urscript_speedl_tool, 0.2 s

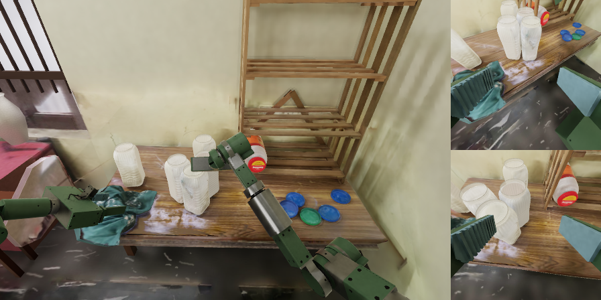R -40 501 637, -6 67 74, 100 1 7, 86. L -349 499 455, 45 62 64, 82 -1 -58, 86. Base. Camera 806, 0 56 83, 100 1 0

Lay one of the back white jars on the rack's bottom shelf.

speedl(in_tool([0.000, 0.000, 0.000, 0.00, 0.00, 0.00]), a=5) # right
rq_move(0) # right
speedl(in_tool([0.000, 0.000, 0.000, 0.00, 0.00, 0.00]), a=5) # left
rq_move(0) # left
set_base([0.044, 0.024, 0.04])
